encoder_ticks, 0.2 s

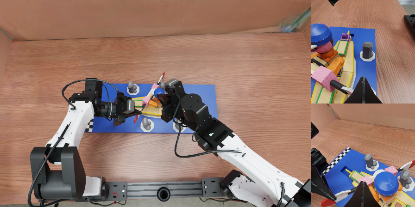R joints 38 71 46 0 -4 14, 308 10 246, 67 61 -42, 57 -79 -23, 0. L joints -1 93 59 -51 65 85, 275 89 177, 1 -91 -42, -100 -1 1, 0. Camera 32 32 909, 36 -1 -93, -4 -100 0
2483,2856,2571,2046,1999,2203,0,2040,3109,2714,1462,2792,3012,0

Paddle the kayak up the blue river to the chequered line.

2397,2893,2633,1994,1869,2252,0,2048,3116,2657,1507,2792,3032,0
